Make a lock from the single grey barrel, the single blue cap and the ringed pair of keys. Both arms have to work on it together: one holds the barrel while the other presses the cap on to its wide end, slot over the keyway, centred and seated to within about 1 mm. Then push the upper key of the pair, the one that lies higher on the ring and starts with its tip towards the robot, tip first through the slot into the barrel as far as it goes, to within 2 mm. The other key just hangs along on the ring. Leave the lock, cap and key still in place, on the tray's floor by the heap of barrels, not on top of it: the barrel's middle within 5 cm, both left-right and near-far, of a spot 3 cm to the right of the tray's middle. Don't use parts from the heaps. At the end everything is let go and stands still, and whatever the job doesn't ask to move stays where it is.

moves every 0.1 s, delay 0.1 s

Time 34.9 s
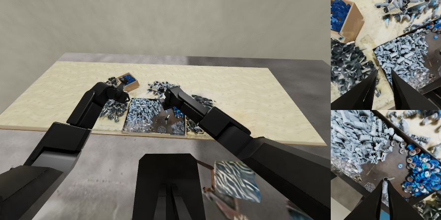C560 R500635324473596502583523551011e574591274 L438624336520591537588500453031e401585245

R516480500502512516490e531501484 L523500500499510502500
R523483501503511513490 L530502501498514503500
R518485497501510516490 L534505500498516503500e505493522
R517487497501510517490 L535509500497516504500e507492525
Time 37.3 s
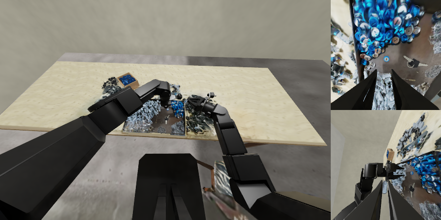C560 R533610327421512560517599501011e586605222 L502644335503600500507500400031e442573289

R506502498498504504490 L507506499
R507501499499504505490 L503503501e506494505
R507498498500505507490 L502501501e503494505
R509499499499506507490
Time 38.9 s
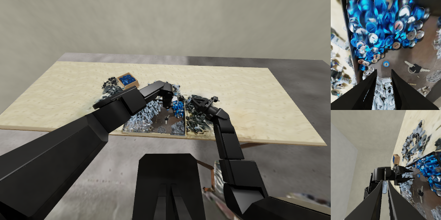C560 R538608327427500569500600499011e580607216 L504646335500600500507500400031e446572291

hold
L501503499
L502505498
L502507496
L501507496
L500508496
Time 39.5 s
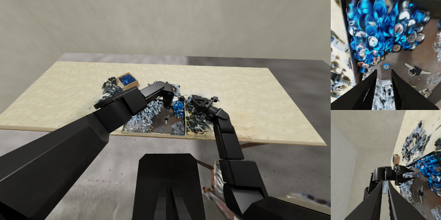C560 R538608327427500569500600499011e579607216 L505647335501600501507501400031e447572291

L499509497
L499508497
L498505497
L499503497
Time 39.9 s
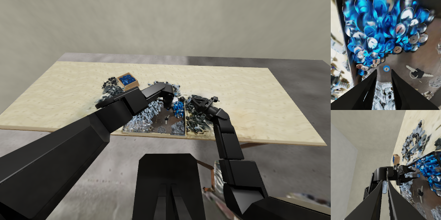C560 R538608327427501569500600499011e579607216 L505649335501600501507501400031e448572291

L499502497
L499502497
L499502497
L499502497
L500502497
L500502497
L500501498
hold
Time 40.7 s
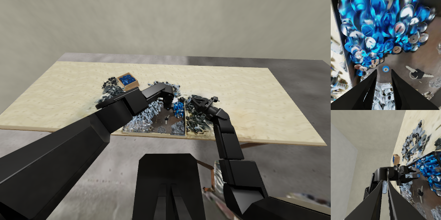C560 R538608327427501569500600499011e579607216 L505650334500600500507500400031e448573291

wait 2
L499501499
L499503498
L499505497
L498505498
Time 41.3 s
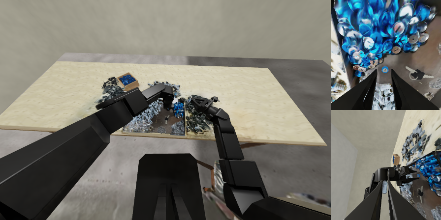C560 R538608327427501569500600499011e579607216 L505650334500600501507501400031e448573291

L498504499
L498503500
L498502500500500501468
L500501499500500500468
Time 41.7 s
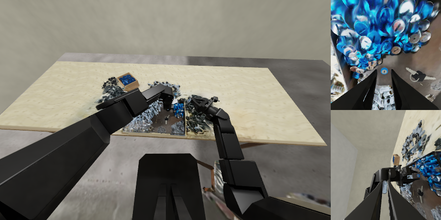C560 R538608327427501569500600499011e579607216 L504652334500600501507501400017e448573290

L501500499500500500482
L501500499499500500485
L501500499499500500485
L500500500500500500485
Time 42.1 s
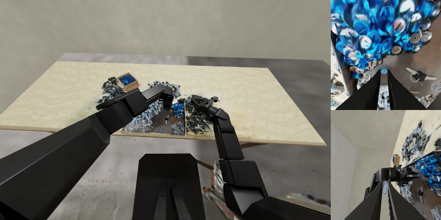C560 R538608327427501569500600499011e579607216 L505652334500600501507501400015e448573290

hold
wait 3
L498493499
R499499500 L498485498
L500476493503497491490
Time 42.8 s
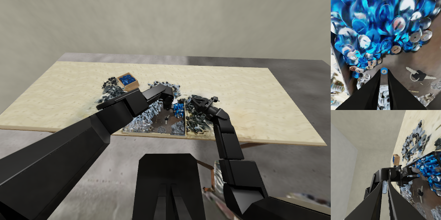C560 R538608327427501569500600499011e579607216 L504651333498600500507500400015e445575289

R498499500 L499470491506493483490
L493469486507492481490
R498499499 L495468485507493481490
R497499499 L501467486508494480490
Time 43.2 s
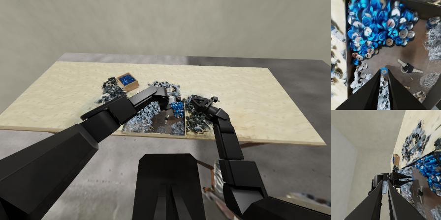C560 R538608327427501569500600499011e579607216 L501644329515599507518504402015e433579281

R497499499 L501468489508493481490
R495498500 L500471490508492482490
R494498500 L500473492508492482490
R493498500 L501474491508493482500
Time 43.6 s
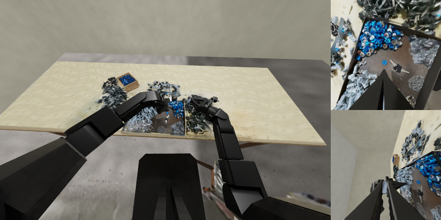C560 R537609327428501569500600499011e579607216 L502635323541589520532507405000e420585268

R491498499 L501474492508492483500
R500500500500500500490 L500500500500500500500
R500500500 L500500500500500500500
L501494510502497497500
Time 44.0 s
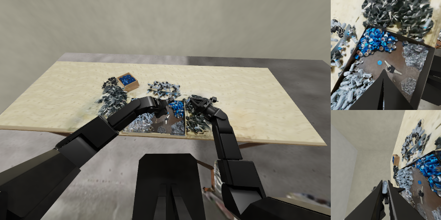C560 R536609327428501569500600499011e578607216 L502635319547585524537506407000e417588261

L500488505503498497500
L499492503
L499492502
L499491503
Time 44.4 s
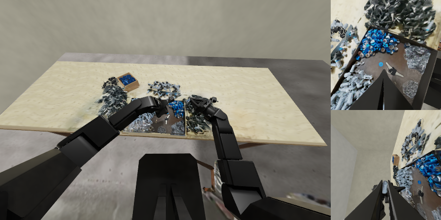C560 R537609327428501569500600498011e578607216 L503634320549583526538506408000e417588261

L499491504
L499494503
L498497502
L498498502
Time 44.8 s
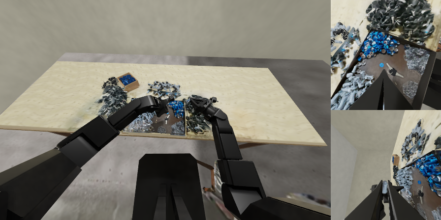C560 R537609327428501569500600498011e578607216 L503632321550583527538507408000e417588261

L499498501
hold
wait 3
R496501500500497495490 L487491497500500500514
R491504500500494491490 L475483494500500500509
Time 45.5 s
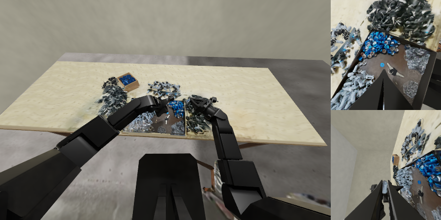C560 R536610327428502569501600498011e579607216 L502631321549582528538508408001e416587261

R490503501500493489490 L469480493500500500507
R490499504501493489490 L471480492500501500506
R489496505502492489490 L474479490500501499507
R490496504502492489490 L473479492500500499505
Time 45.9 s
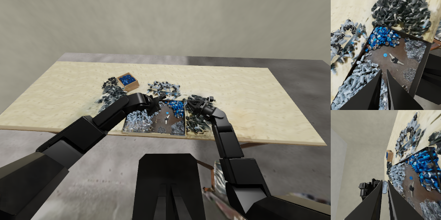C560 R533614326422514561515599496011e583606219 L490624319549583528539508408012e406583257

R488496504503491487490 L476483492501500496506
R485497504503490485490 L480486493503499494505
R483496505503489485490 L479491491504498489500
R483496505503489485490 L481493491506497485500
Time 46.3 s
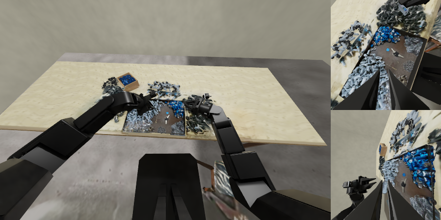C560 R528618325419530551534594499011e587605225 L481617317554578532540509409019e397578250

R484497504502489484490 L479498492506496485500
R484497504502488485490 L482500492506497485500
R483496505503488485490 L483500494506496485500
R484498506503489484490 L482502496506496485500
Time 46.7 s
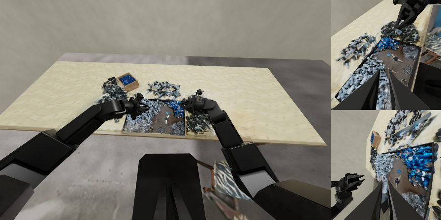C560 R522621324420548537553584506011e591602235 L475614314570558542546509412019e390576238

R484498504502489485490 L481505496505496485505
R485499504502489485490 L479508498504495486505
R485500505502489484490 L479508498504494486500
R485501505502489484490 L480508497504495486500
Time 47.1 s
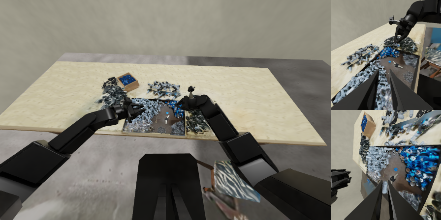C560 R516623324428564525569571516011e591600246 L470612312580533551551508414023e388575229

R485502505501489485490 L480508497504495486500
R484502505501489485490 L479508498504495485500e505507484
R483502506501489485490 L480508498505495485500e507509485
R481501506501489485490 L482508499504494484500
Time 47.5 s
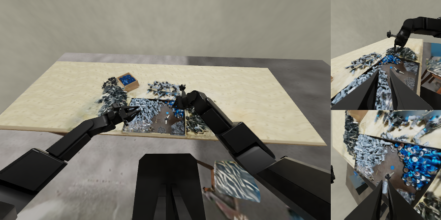C560 R511627323443581513581551530011e589595258 L463610310582505557557505418023e388577223

R478502505501489485490 L491509498501496491500
R477502505501489486490 L495511500498497499500
R478505505501489486490 L499506501
R479508505501489485490e480480536 L500503501
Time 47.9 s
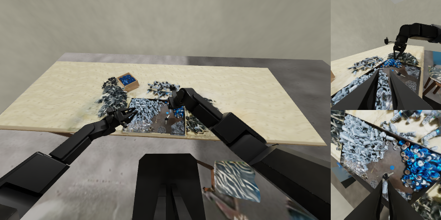C560 R506631323459591506584536541011e584591269 L460611309581498559559502419023e389578220

R480512505501489485490e479478536 L500503501
R483513506501488484490 L500503501
R481519505501489484490 L501503500
R480520504501490486490 L500502500
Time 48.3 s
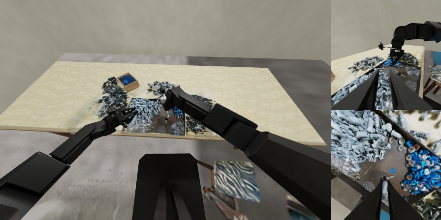C560 R499639323481598501582515555011e575585281 L461612310581498559559502420023e389578220

R485513504500493491490e476485520
R491509507501494491490e479483520
R494507509502494489490
R490507507502494490490
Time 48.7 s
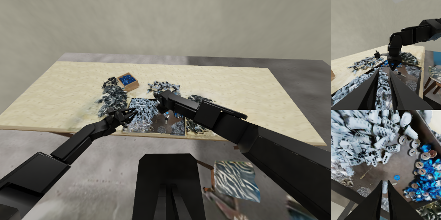C560 R497646323496600499578504562011e566581286 L460612310580499559559501420023e390579220

R486502503501495495490
R491500506502498498490
R495500509e493488510
R496502508e493488511
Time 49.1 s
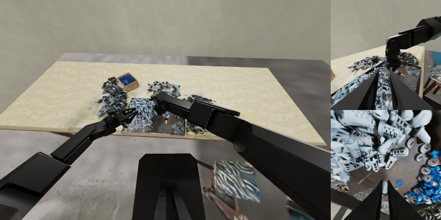C560 R494649322500600498576501565011e561580288 L460613309580499559559501420023e390579220

R495498507503498499490
R494498506
R493501504
R495503503
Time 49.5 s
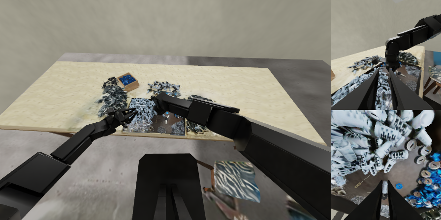C560 R494651324500600500575500566011e559578290 L460613309580499559559501420023e390579220

R497502502e495494505
R499502501e496495504
R500502500
hold
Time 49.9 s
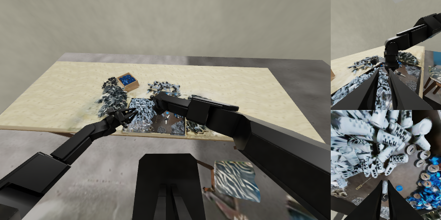C560 R493651324500600500575500566011e558577291 L460613309580499559559501420023e390579220

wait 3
R500502500
R500501500500500499509
hold
R500500500500500499514
R500500500500500499506
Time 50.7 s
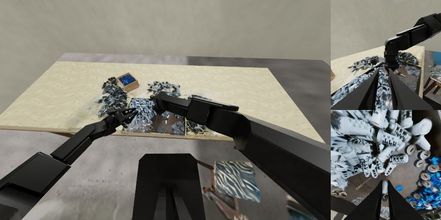C560 R493651324500600500575500566014e558577291 L460613309580499559559501420023e390579220

hold
R497498501
R497498501
R497498500
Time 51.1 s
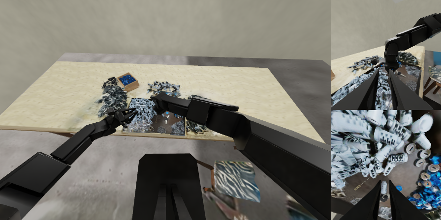C560 R494651324501600500575500566018e558577291 L460613309580499559559501420023e390579220

R497498500
R497498500501500501509
R497498500501500501509
R498498500500500500506
R498499499
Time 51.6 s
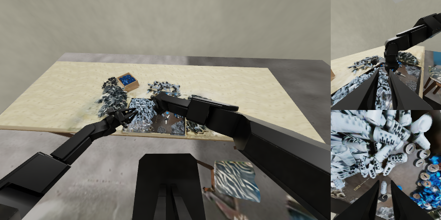C560 R493651324501600500575499566026e558577291 L460613309580499559559501420023e390579220

R498499500
hold
R500492500
R500484500
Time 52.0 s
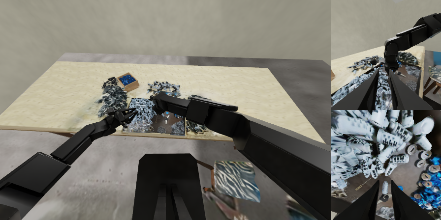C560 R493651324501600499576499565026e558576291 L460613309580499559559501420023e390579220

R501482502503502502500
R504484506507504503500e514493505
R511489507510509504500e520497501
R514492505511511504500
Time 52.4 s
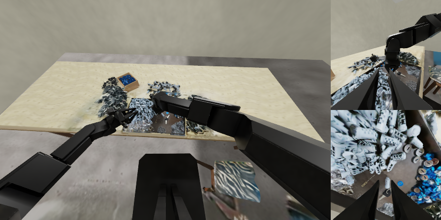C560 R493646324498600507581498559026e561577290 L460613309580499559559501420023e390579220

R511494502512512505500
R509501494510512506500
R508502493510512506500
R510500497511513505500
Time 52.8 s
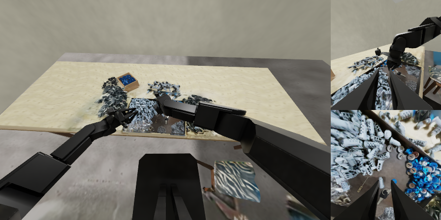C560 R496645326494597524589494545026e566580287 L460613309580499559559501420023e390579220

R510499498511513505500
R510500498510513506500
R512501498510513506500
R514501498510513505500
